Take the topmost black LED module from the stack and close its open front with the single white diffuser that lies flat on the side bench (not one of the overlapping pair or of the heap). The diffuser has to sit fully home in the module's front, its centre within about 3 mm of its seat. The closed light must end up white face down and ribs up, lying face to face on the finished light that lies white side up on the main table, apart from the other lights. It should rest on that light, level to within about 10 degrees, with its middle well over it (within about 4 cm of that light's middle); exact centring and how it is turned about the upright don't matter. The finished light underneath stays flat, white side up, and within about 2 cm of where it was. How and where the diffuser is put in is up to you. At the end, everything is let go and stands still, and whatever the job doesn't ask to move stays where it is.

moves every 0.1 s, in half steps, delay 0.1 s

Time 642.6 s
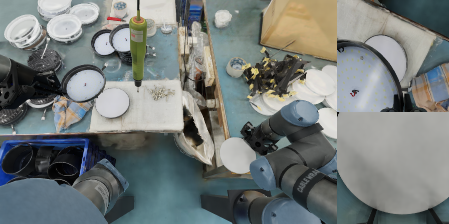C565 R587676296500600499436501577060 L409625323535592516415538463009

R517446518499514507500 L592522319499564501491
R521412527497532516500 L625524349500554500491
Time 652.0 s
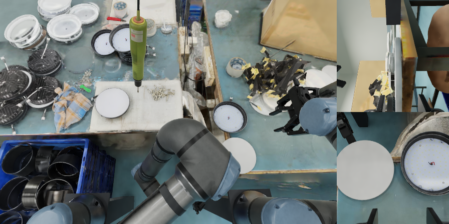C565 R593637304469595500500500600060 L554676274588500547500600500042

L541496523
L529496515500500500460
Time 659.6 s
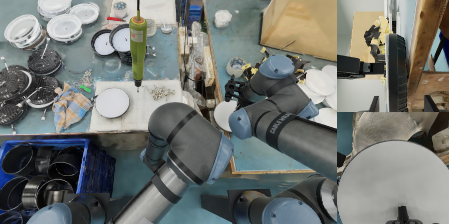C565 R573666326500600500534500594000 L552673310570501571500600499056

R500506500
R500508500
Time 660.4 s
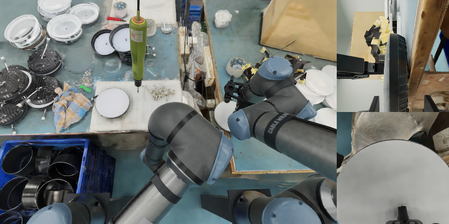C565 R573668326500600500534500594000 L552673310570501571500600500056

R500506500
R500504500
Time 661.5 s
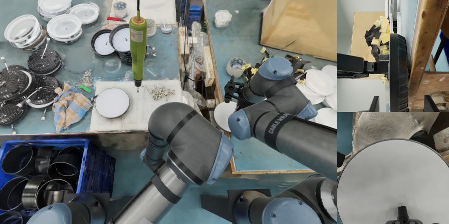C565 R574666326500600499534500594000 L553673311570500571500600500056

R572374503 L540498536
R605360503 L539498535
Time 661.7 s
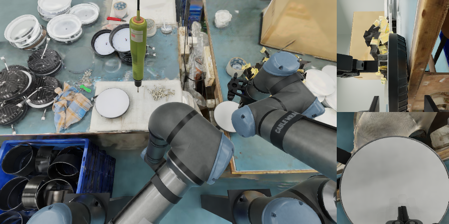C565 R577660326500600499534500594000 L555673313570501571500600499056

R630352502 L533498532
R647352501 L524498521500500500460
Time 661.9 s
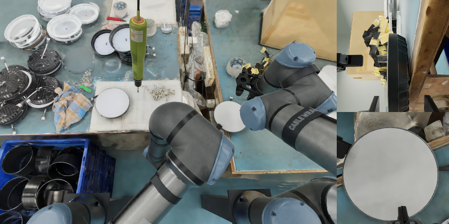C565 R583651326500600499534500594000 L557673315570501571500600499056

R657354499 L516498515500500500460
R644370498 L509498508500500500460
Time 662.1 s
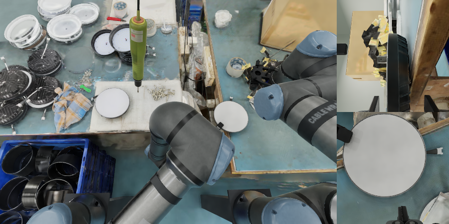C565 R592643326500600499534500594000 L558673316570501571500600499056

R630384499 L504498504
R602410497 L503498503501500499460
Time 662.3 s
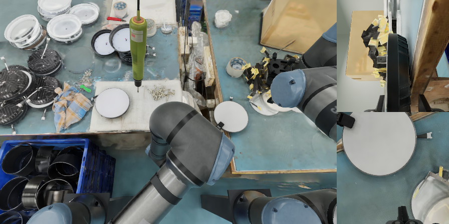C565 R601635326500600499534500594000 L559673316570500571500600500029

R579430499 L501500501500500500471
R552454499 L501500501500500500471
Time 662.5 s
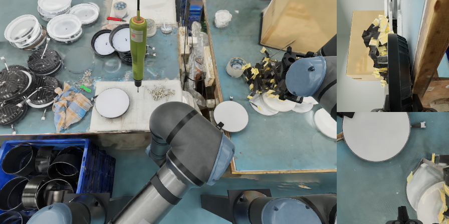C565 R607630326500600499534500594000 L559673317570500571500600500029

R533470500 L500500500500500500471
R517482499
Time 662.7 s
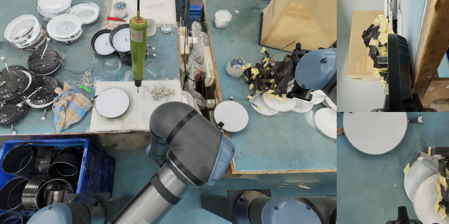C565 R610628326500600500534500594000 L559673317570500571500600500029

R508490500
R504494501
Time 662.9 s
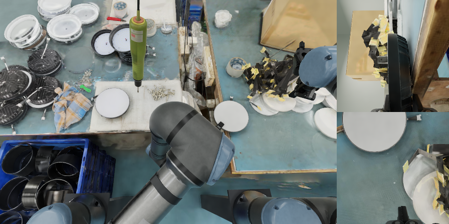C565 R611627326500600500534500594000 L559673317570500571500600500029

R503494500
R501496501
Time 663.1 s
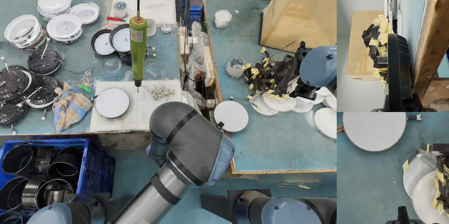C565 R611627326500600500534500594000 L559673317570500571500600500029

hold
hold
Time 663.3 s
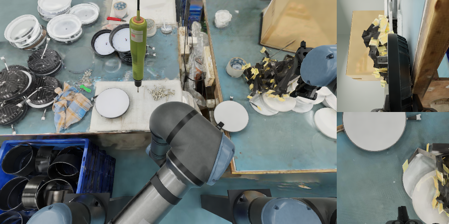C565 R611627326500600500534500594000 L559673317570500571500600500029

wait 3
L500492500
L499482499
L493462493493500502490
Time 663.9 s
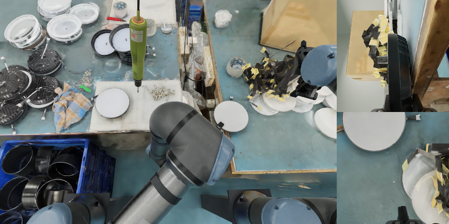C565 R611626326500600500534500594000 L559673316570500571500600500029

L487444488489500503490
L467416473474500508490
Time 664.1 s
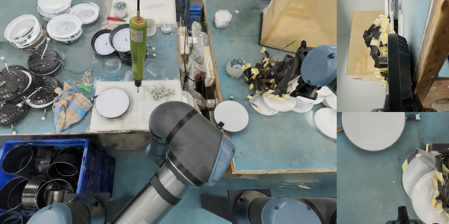C565 R611626326500600500534500594000 L558670316570502571499600498029

L451392459461502511490
L427372440443500516490
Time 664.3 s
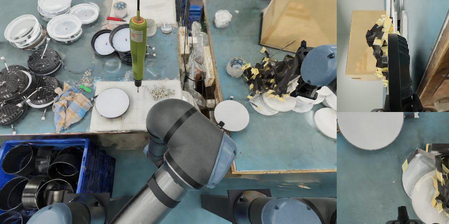C565 R611626326500600500534500594000 L557665314570507571497600493029

L407360424429500519490
L391366418422494518490
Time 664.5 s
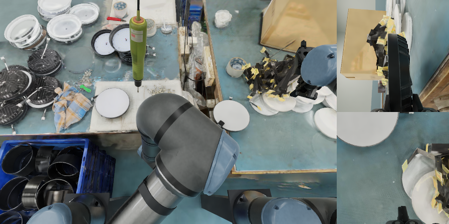C565 R611626326500600500534500594000 L553657311570518569494598481029

L378378417419490516490
L363398422418476507490
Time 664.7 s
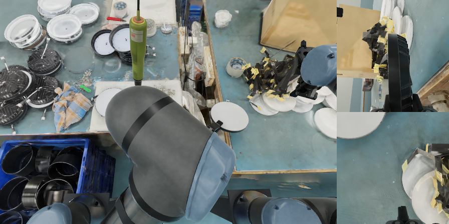C565 R611626326500600500534500594000 L546648307568532565490593464029

L350416430418466502490
L340434442419452494490
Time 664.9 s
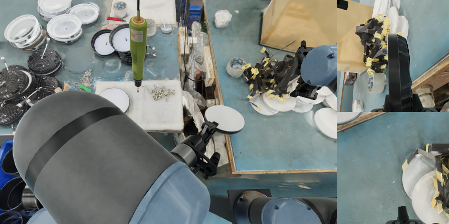C565 R611626326500600500534500594000 L538642303565544562491585448029

L332448451420440490490
L331460458424434488490
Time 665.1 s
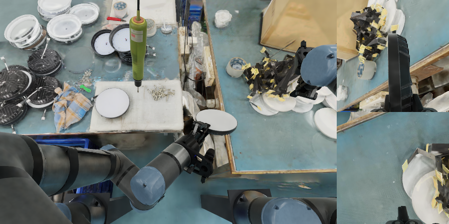C565 R611626326500600500534500594000 L529637299559554560498575434029

L334466464427432488490
L332468465427428488490
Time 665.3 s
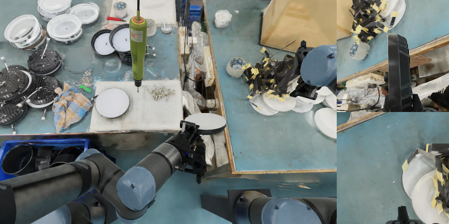C565 R611626326500600500534500594000 L518635297552562559510564424029

L331468467427428488490
L328468464426426487490
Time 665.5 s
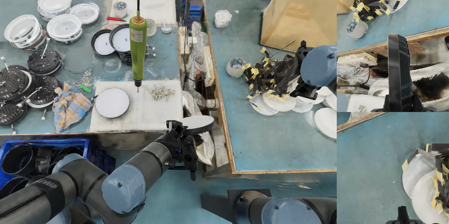C565 R611626326500600500534500594000 L509633296545570556522552417029

L325466464426424487490
L321464468424422483490
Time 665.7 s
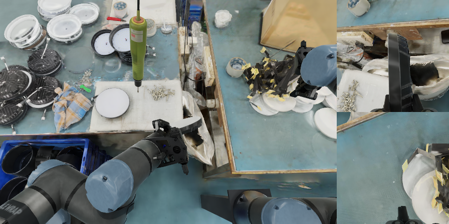C565 R611626326500600500534500594000 L499632294539577551535539415029

L316464472425418478490
L315468484429416471490
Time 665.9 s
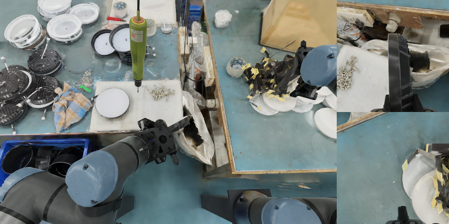C565 R611626326500600500534500594000 L489630293534583545548526416029

L316472498436416464490
L310480523445412453490
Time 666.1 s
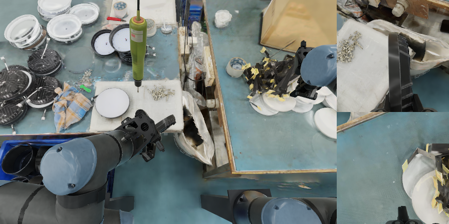C565 R611626326500600500534500594000 L478629293531587538562512423029

L308486546453408444490
L308492567461404438490
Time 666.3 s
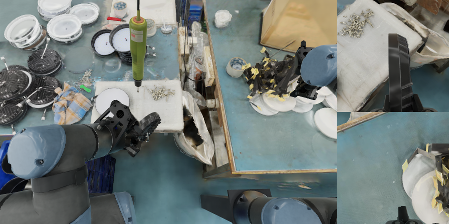C565 R611626326500600500534500594000 L466628294532589533576497435029

L306496584468402434490
L319502593472406432490
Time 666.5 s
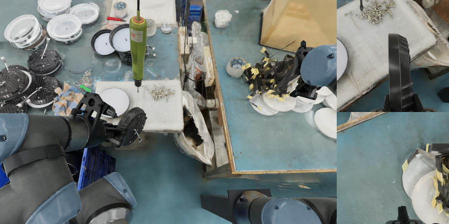C565 R611626326500600500534500594000 L455628298537587533586482452029

L331508598474408431490
L359522609473412422490
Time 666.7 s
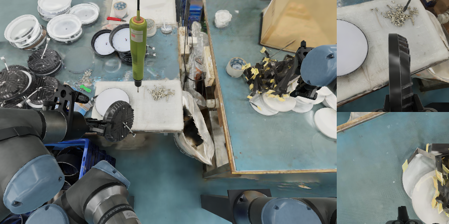C565 R611626326500600500534500594000 L444628304542583536590467471029

L383532618473414414490
L419546629472420405490
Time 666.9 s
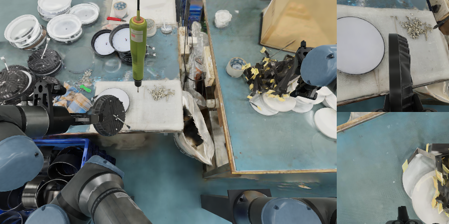C565 R611626326500600500534500594000 L436629311548578539587452490029

L448558636473422398490
L473560626478432405490
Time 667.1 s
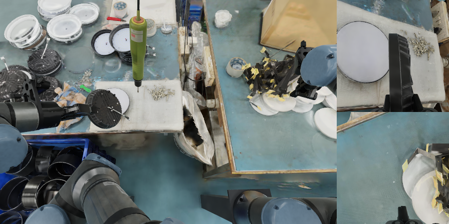C565 R611626326500600500534500594000 L431632319556570544576435507029

L488556615481442413490
L495546589486456431490
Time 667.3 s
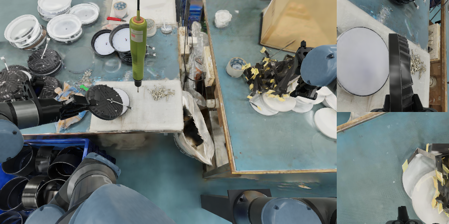C565 R611626326500600500534500594000 L430636327562560550559422520029

L499536569490466445490
L501524544492478464490
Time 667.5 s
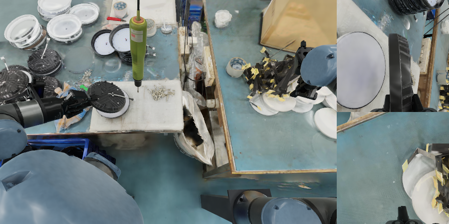C565 R611626326500600500534500594000 L430639332566552554546415526029

L500514527496486478490
L501506514498494487490
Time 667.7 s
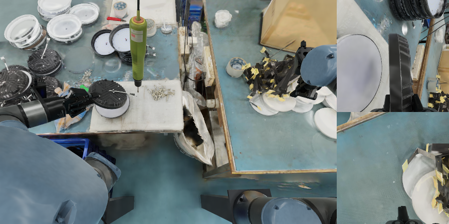C565 R611626326500600500534500594000 L430640334567548556539413529029

L500502508500496494490
hold
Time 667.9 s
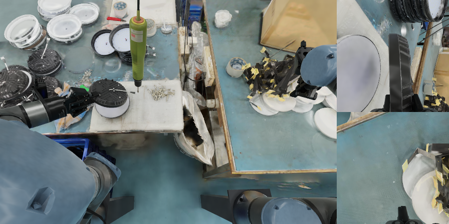C565 R611626326500600500534500594000 L430640335567547557536412530029

hold
hold
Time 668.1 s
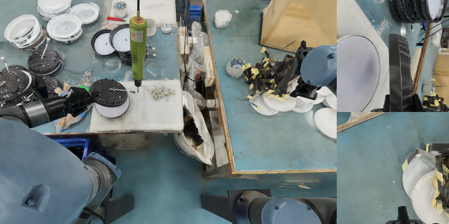C565 R611626326500600500534500594000 L430640335567547557536412530029

hold
hold
